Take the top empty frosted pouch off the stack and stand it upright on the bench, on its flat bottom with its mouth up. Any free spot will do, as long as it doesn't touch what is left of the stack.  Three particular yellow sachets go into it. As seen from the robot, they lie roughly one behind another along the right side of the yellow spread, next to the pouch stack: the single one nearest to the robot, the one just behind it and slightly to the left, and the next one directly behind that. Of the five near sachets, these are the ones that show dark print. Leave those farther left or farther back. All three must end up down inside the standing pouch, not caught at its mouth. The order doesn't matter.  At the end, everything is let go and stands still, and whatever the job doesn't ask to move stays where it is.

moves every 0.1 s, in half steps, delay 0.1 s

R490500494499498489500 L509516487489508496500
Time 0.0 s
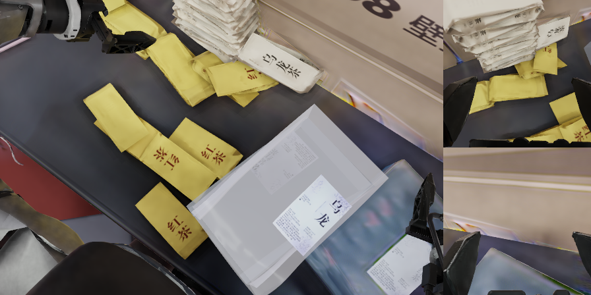C574 R579637277535531588593503462082e536642207 L475622333567564537551496414082e420607286

R483498488497494479500 L520532473480516494500
R466492480497488461500 L535554452465530488490
R458486476498484448500 L545570437456538486490
R450484473499484441500 L541574423449544482489
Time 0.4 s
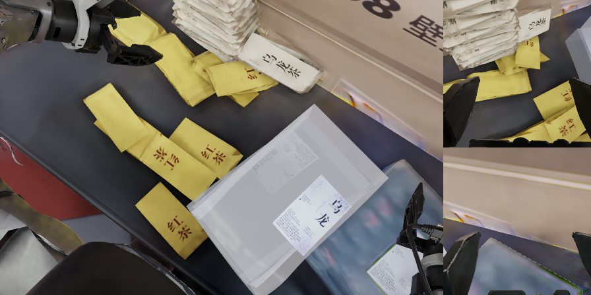C574 R575639273536529589593486467082e533643200 L480630326575564515537478410073e421609286

R448478474499482436500 L534570413448546483494
R446478475499480436500 L517552415453532480492
R445478473496480435500 L505540420458518480495
R443480474496480435500 L494522412453502471492
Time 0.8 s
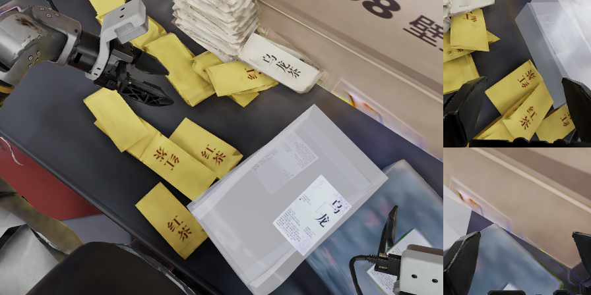C574 R566639267534519592585453478082e525641188 L483642310581555480517446417063e420616284

R445480473498482435500 L492504404451492461494
R444482471499482436500 L479492395449486458491
R443484469497482437500 L473484391451486457494
R445486468497482437500 L475482390451486457491
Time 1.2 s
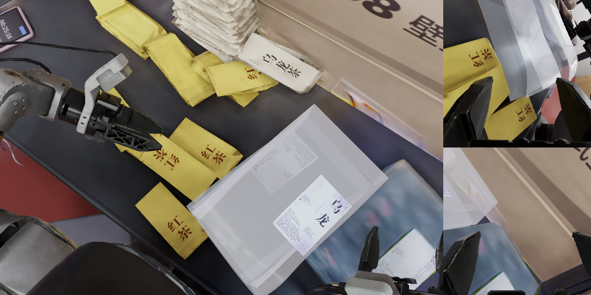C574 R557637262530510595564424488082e519637179 L478645292593527474508419443052e414625269

R447488467497482437500 L482484391451488457494
R447490467495482438500 L504488401451480470492
R448494465493482439500 L524492409449472482494
R449494467494484441500 L549492417446466492492
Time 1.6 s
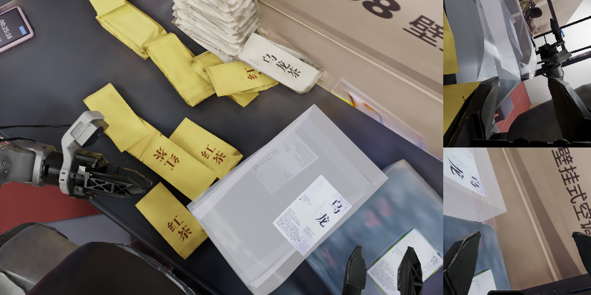C574 R548636256522503598532405496082e513632173 L477644276599502486498405470041e413630248

R449494467495484443500 L564492425445466497494
R460494472497488455500 L560488441454474497495
R470496479497490466500 L550486452465482497500
R483496488499494483500 L530488470480492496500
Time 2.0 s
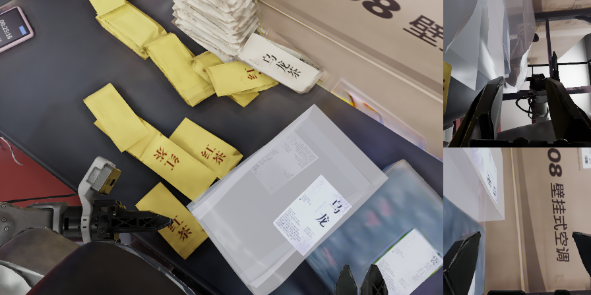C574 R541635251514501599503400500082e509628171 L486645267600502505502400496034e417631233

R493498494 L517488481489498496500
R498498496 L509490487496502495500
R500498496 L507488488495502494500
R500498496 L505488487495502494500
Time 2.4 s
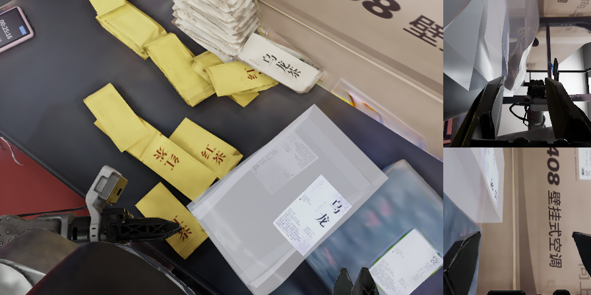C574 R541635251512501599499400501082e508628170 L487645266600502507503400499034e418631230

R500498496 L506490488496502495500
L505490491
L504494494
L501498497
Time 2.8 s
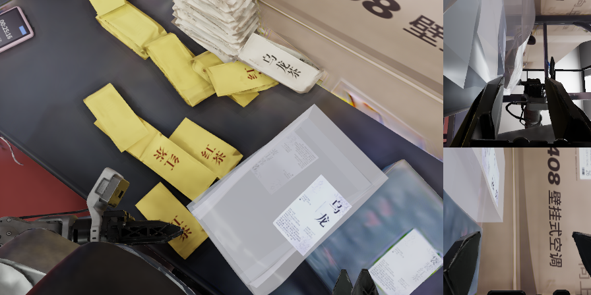C574 R541635251512501599500400501082e508627170 L488644265600500506500400500034e418630229

hold
hold
hold
L522500501
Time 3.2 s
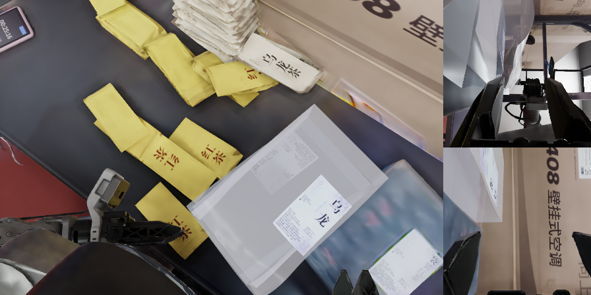C574 R541635250513501599500400501082e508627170 L488643265600500506500400501034e419631229

L545500501
L559498503
L561498502
L556498502499500498495
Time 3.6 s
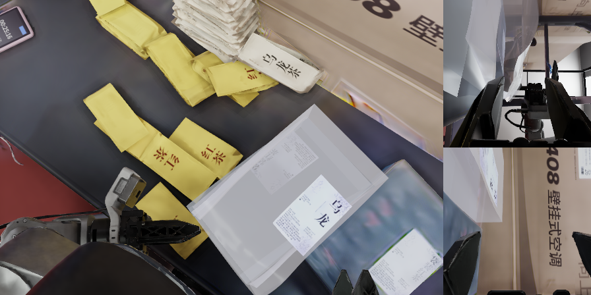C574 R541635250513501599500400501082e508627170 L497644265600501506501400500034e422636230

L553498499499500498495
L532500498500502500467
L516502497501502502470
L505502497501502502485
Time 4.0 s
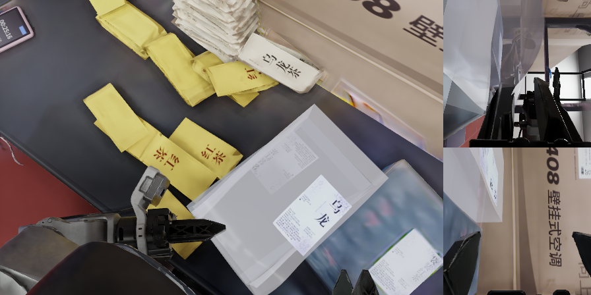C574 R541635250513501599500400501082e508627170 L503644266600500506500400501002e426640232

L504500498
hold
hold
hold
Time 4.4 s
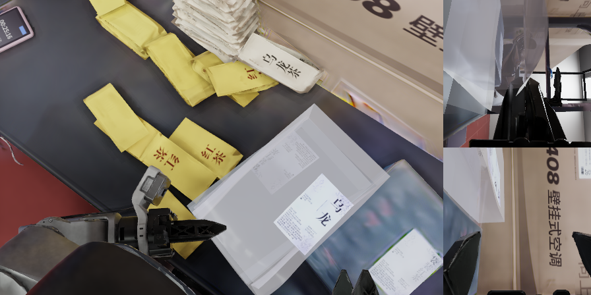C574 R541635250513501599500400501082e508627170 L503643266600500506500400501002e426640232

hold
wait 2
R500498500502494495500 L500484500510500493498
R500494500501488488500 L500466500519500484498
R502492499501478478500 L503450501530500475498
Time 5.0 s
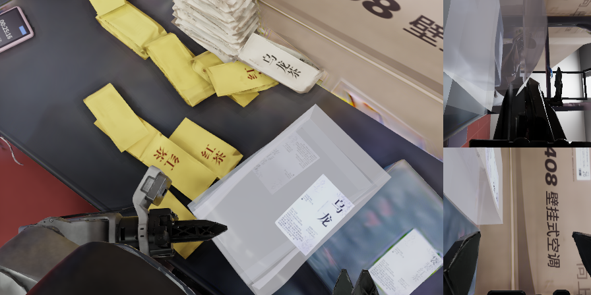C574 R540634251509499600497400499082e510627170 L503641265600497506497400497002e427641232

R504490498501472469500 L504442505535500470498
R505488497501468464500 L511454510525516473498
R507488497502466462500 L518466514515532475498
R508490494501466464500 L526476523505548473498
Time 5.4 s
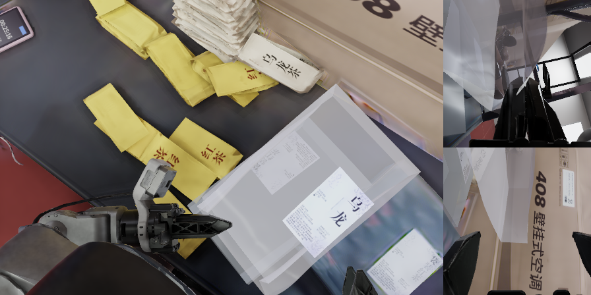C574 R540630251488497599477403494082e520626171 L506633266598481494480404481002e429645240

R508492494502470466500 L532480529501552473498
R509494496501478473500 L526484523497544479498
R509496496500484480500 L516490519495532485498
R510500498499494489500 L505494511496518491498
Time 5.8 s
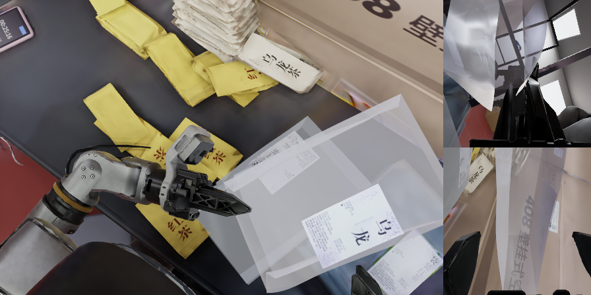C574 R540629251470500595463408488082e527625173 L511630270590470467464408487002e434650260

R510502498 L502496508497508495498
R509502500 L498498505
R509500500 L498494505
R509500500 L498494505
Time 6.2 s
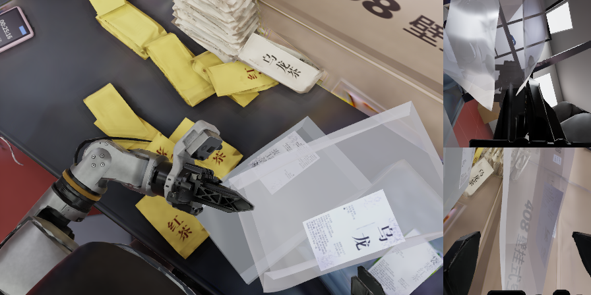C574 R540629250469500595462408488082e529624173 L511630270588468465463408489002e436650263

R509500500 L498494505
R504500500 L500496504
L500498504
hold
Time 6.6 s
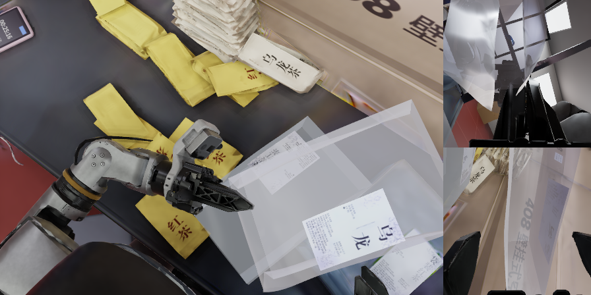C574 R541629250470500595461409488082e529624173 L511630270588468465462408489002e436650263

hold
hold
hold
R494498516494500501500
R487496533490502502500
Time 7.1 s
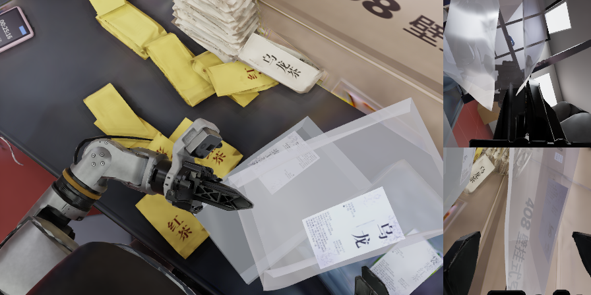C574 R542629251471502596460409490082e530624174 L511630270588467465462408489002e436650264

R479492550494502505500
R477494555496502506500
R480496551498500505492
R480500542499500503492
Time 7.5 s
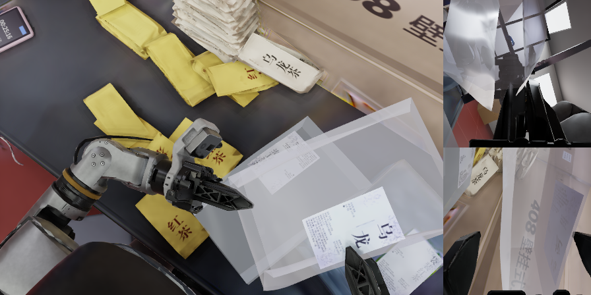C574 R539628260472505596461408494079e532625176 L511630270588467465462408489002e436650264

R488502526499500503486
R492500511501500502489
R496500502501500502494
R496498502
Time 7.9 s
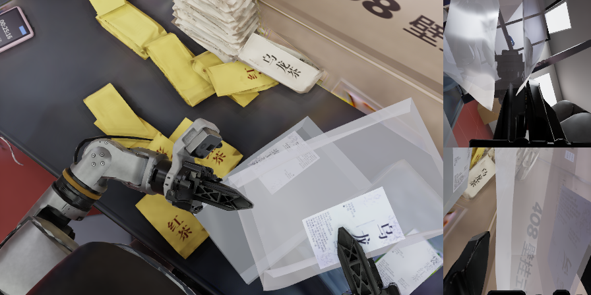C574 R537629263472506596462408494064e534626178 L511630270588467465462408489002e436650264

hold
hold
R498498501500498500460
R498498501500498500460
R500500500500500500460
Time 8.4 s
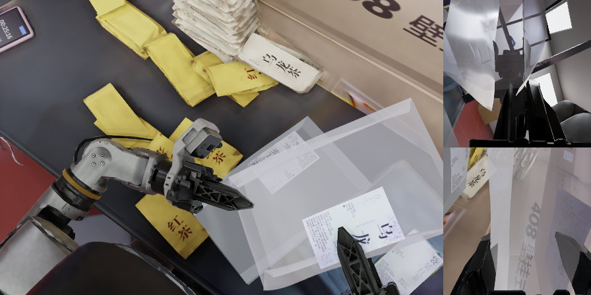C574 R537628263472505596462408494050e534627178 L511630271588468465462408489002e436650264

R500500500500500500460
R500500500500500500460
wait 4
L500498500500500500522
L500498500500500500522
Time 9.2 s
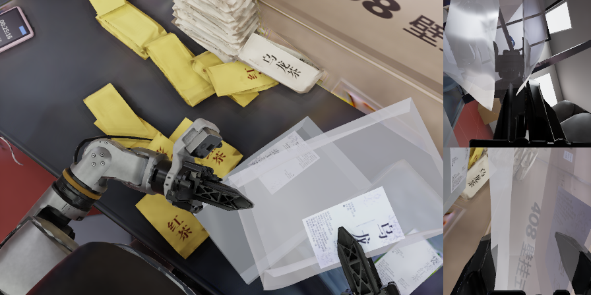C574 R537628263472505596462408494050e534626178 L511630271588467465461408489008e436650264

L500500500500500500515
hold
hold
hold
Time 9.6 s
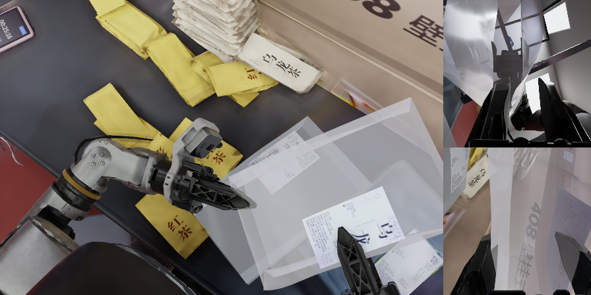C574 R537628263472505596462408494050e534626178 L511630271588467465461409489023e435649264

hold
L477510508
L456518519
L445522528504498503500
L445520533506498504500
L449512537523498511507
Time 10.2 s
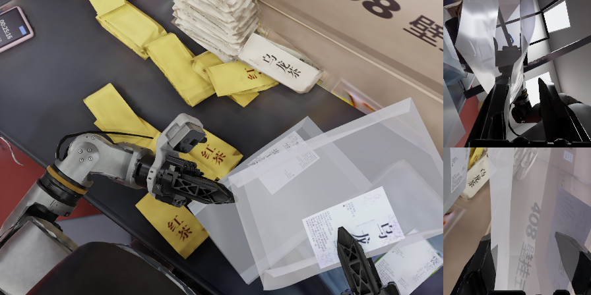C574 R537628263472505596462408494050e534627178 L503632274587468464461409487023e431646265

L453510542540496519507
R504504503499504503490 L453504551555494523511
R507506506501508506490 L450498554562494524508
R511512510502516510490 L449498560566494527511
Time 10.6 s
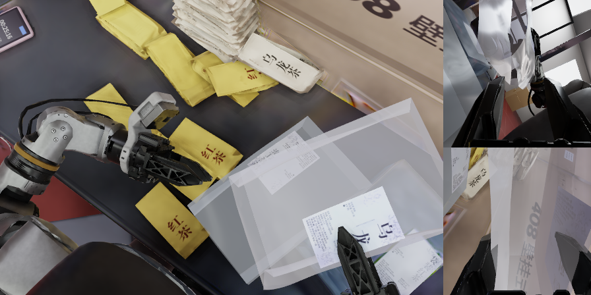C574 R538629263474505596463407495050e533628178 L494633281591491459473412461036e424639271

R513514514501522513490 L449500561566494527508
R517520516501528513490 L451504561567492526511
R518522520502530514490 L452508558569492525508
R521526521501532515490 L453514555568500521510
